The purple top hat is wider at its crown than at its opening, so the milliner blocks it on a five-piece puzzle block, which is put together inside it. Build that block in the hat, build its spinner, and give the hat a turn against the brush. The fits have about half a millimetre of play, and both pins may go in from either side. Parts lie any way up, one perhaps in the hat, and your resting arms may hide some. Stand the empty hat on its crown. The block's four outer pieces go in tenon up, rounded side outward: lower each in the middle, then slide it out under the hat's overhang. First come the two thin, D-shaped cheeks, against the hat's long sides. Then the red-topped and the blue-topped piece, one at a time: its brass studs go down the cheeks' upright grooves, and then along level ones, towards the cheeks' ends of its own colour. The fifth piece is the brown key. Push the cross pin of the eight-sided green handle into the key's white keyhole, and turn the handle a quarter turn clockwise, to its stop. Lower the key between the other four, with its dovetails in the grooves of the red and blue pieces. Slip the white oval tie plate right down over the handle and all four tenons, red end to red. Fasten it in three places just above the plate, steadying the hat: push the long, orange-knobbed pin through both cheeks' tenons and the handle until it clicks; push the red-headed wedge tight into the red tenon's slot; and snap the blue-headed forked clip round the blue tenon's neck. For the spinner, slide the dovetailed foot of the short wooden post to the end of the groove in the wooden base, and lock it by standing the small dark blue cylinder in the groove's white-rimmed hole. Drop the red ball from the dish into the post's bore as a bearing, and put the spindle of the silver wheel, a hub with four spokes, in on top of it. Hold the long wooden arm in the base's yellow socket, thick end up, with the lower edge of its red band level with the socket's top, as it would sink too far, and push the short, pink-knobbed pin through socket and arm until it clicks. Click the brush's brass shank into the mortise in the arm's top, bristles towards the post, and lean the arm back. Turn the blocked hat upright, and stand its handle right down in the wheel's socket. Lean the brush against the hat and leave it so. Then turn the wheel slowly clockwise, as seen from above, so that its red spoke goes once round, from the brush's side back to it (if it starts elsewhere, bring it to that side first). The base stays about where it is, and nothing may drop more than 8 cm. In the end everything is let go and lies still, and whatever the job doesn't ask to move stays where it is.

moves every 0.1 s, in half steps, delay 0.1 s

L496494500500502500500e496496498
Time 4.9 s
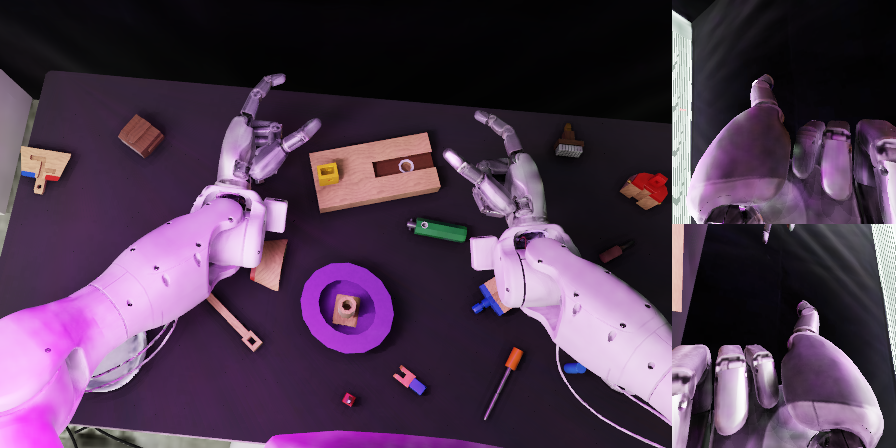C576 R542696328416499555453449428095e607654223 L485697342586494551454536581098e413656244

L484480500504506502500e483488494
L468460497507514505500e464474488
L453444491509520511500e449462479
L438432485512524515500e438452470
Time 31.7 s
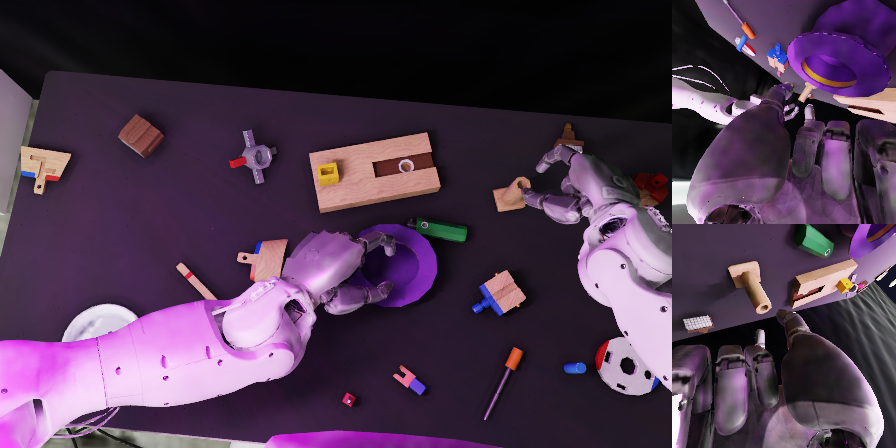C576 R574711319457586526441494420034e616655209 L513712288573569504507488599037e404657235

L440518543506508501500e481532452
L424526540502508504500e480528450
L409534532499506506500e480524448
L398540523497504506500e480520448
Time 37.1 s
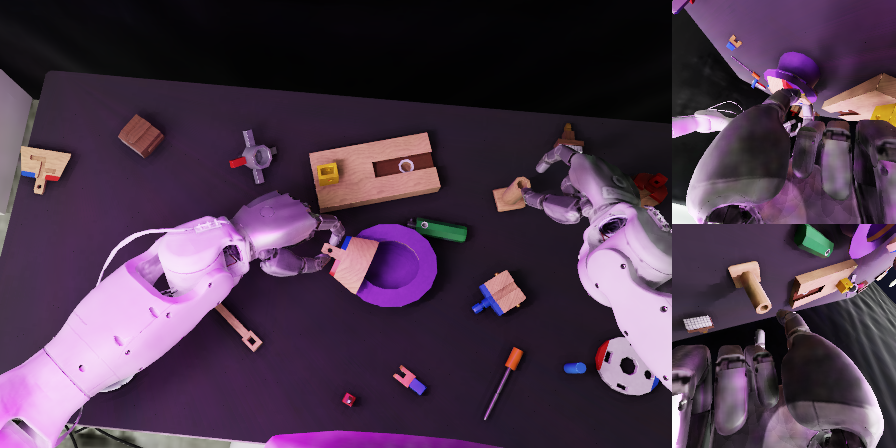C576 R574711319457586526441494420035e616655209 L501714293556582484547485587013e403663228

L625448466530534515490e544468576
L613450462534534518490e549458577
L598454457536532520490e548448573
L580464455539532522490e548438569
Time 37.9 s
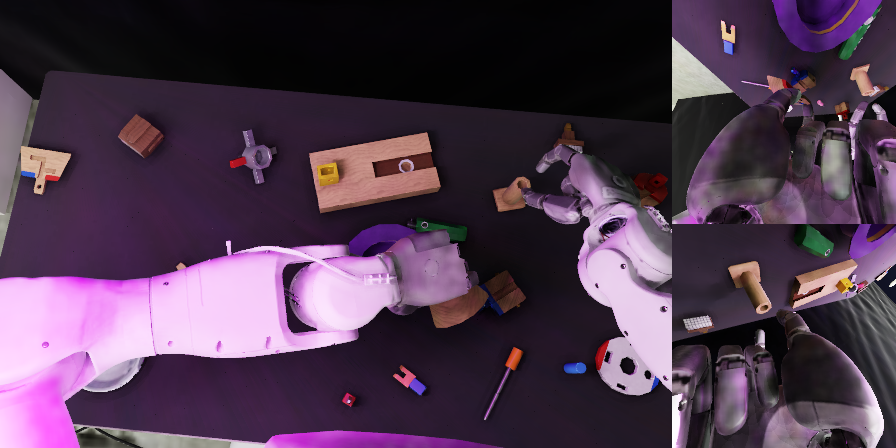C576 R574711319457586526441494420035e616655209 L535700278526596512584472546013e421641255

L499494492539520522491e537424526
L492496499534518520491e532430517
L486496503530514517491e527440511
L485498506524510514491e521450506
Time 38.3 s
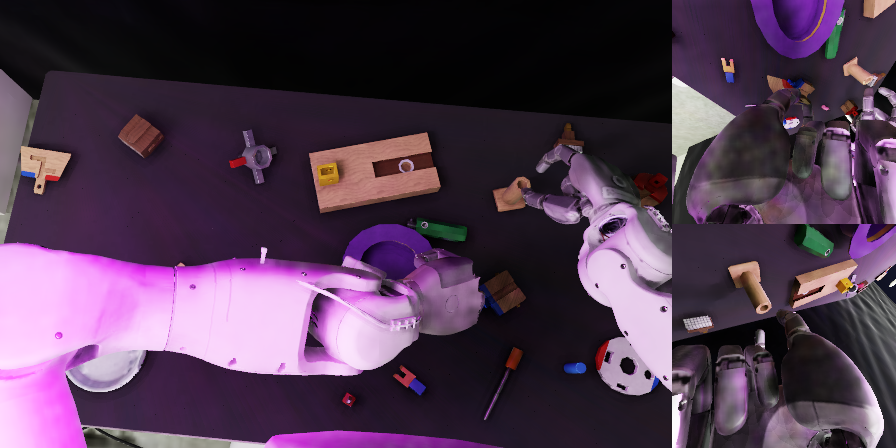C576 R574711319457586526441494420035e616655209 L534699276513592537594477525013e429625260

L489498507517506510491e516464502
L494498505511504507491e510480501
Le504492500
hold
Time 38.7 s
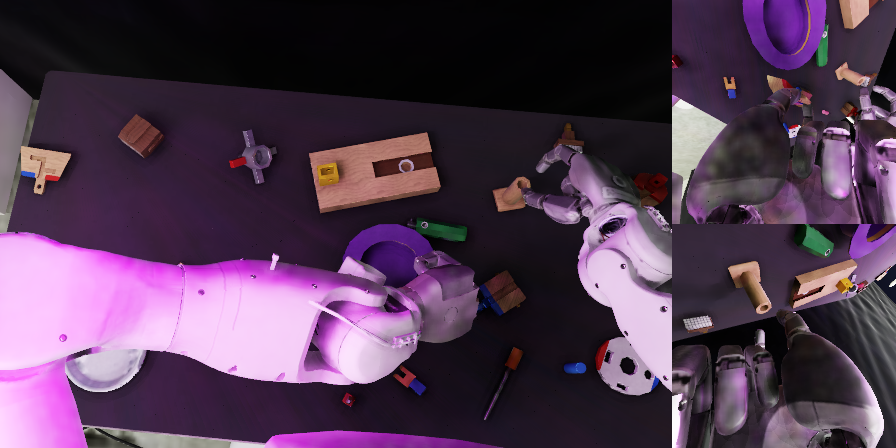C576 R574711319457586526441494420035e616655209 L532699277510589544596480520013e431619260

hold
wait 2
L494506503504502502491e504494502
L481520514517506510491e518480502
L467532528532512519491e535462504
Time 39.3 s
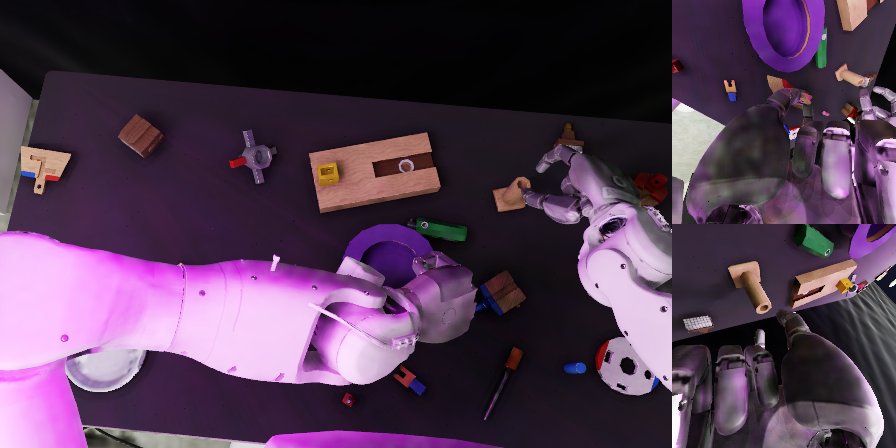C576 R574711319457586526441494420035e616655209 L531700278508588547597481518013e433618260

L452534539543516524491e544450501
L446526544543518524491e546448497
L450514542536516520491e540454496
L467504530523512512491e524470495
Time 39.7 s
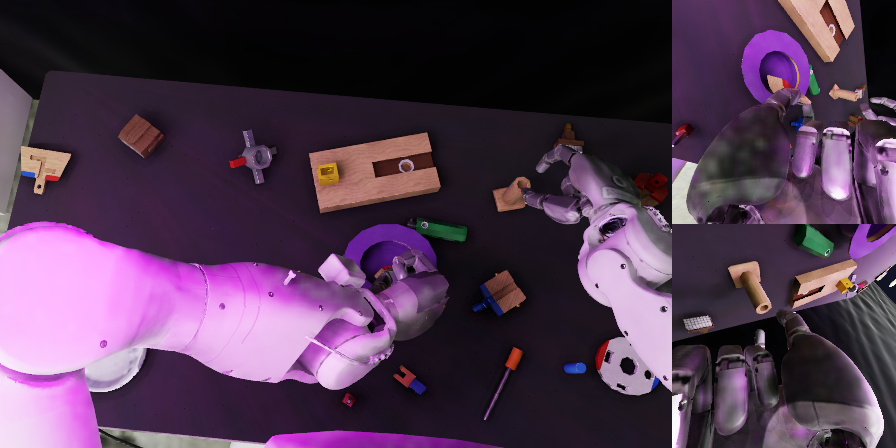C576 R574711319457586526441494420035e616655209 L521706286502571570600494503013e441609261

L487500511509504505491e510488497
hold
hold
hold
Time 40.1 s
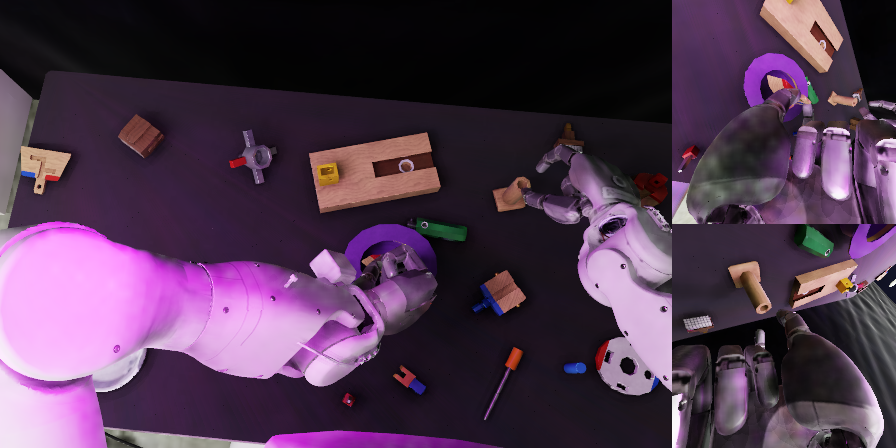C576 R574711319457586526441494420035e616655209 L518706288502566575600498499013e443606260

hold
L500508500
L500514500498502498491
L500520498
L500526500
L502522500
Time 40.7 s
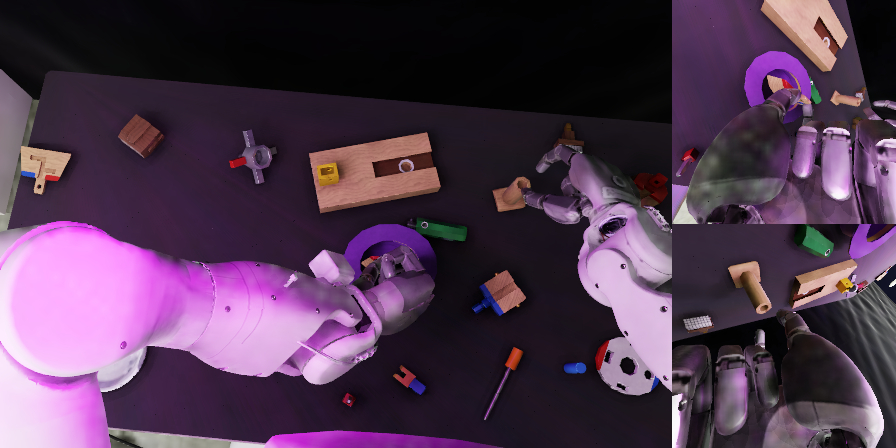C576 R574711319457586526441494420035e616655209 L518709288503567574600497499013e444608261

L500522498e519510504
L500526500e521512504
L502522500
L502522498
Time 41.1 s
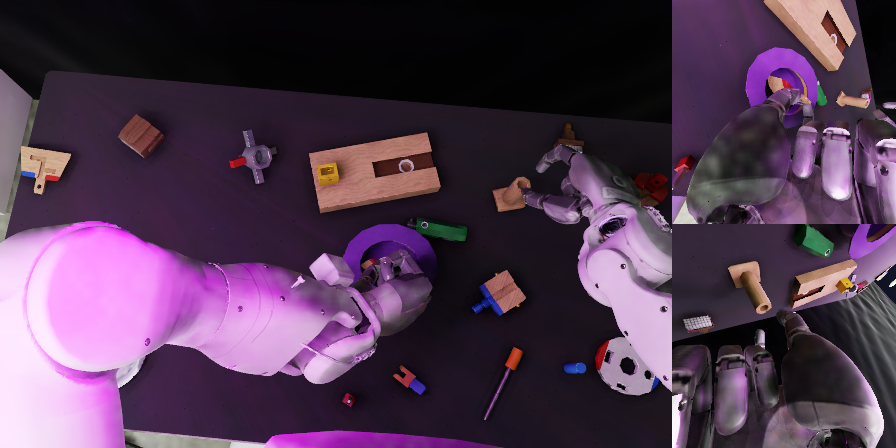C576 R574711319457586526441494420035e616655209 L518714288503567574600497499013e447611262

L500522498
L500522500
L502514500
L501510494
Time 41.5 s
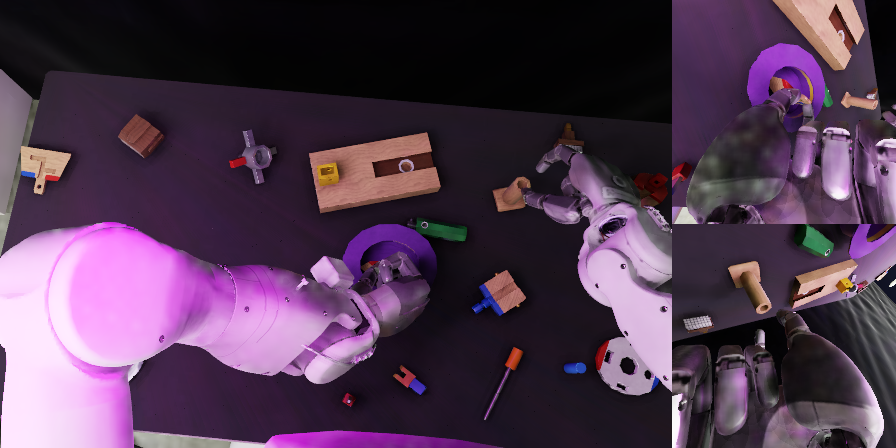C576 R574711319457586526441494420035e616655209 L518719288503567574600497499013e448614262

L501510490
L499510490
L501504490
L501500488
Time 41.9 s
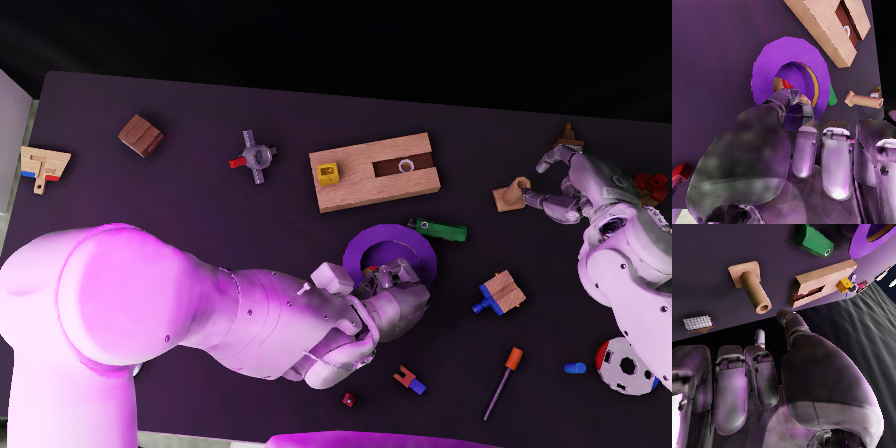C576 R574711319457586526441494420035e616655209 L518720286503567574600497498013e449616262

L501500490
L501500492
L501500492
L499500490
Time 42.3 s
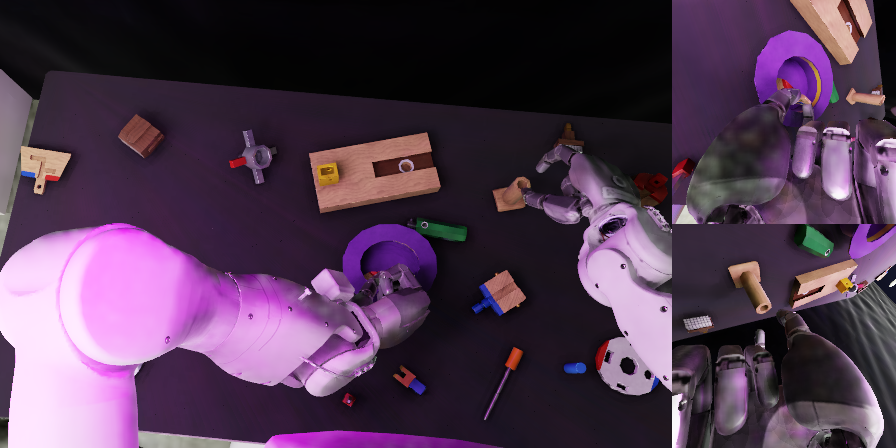C576 R574711319457586526441494420035e616655209 L518720285503567574600497498013e449616262

L499500492e490508501
L499502494e490510501
L499502494
L501500494
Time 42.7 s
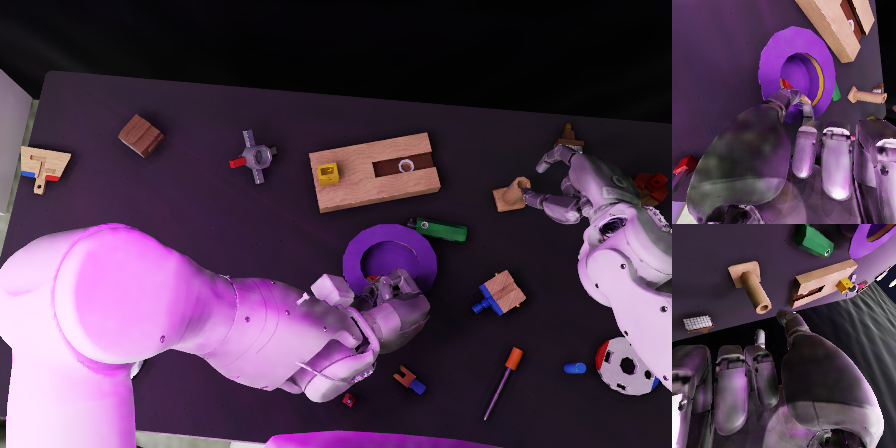C576 R574711319457586526441494420035e616655209 L518721283503567574600497498013e448617263

L501500494
L499500494
L499500494
L501500494
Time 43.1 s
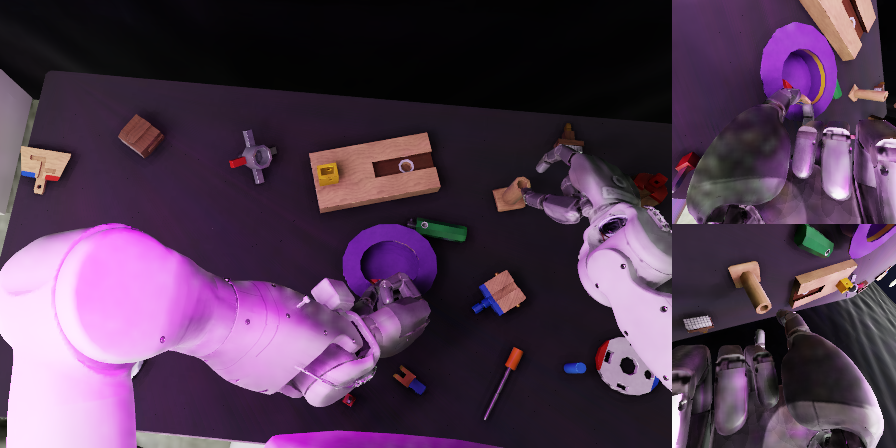C576 R574711319457586526441494420035e616655209 L518721281503567574600497498013e448617263

L501500494
L501500492
L499500494
L500502496
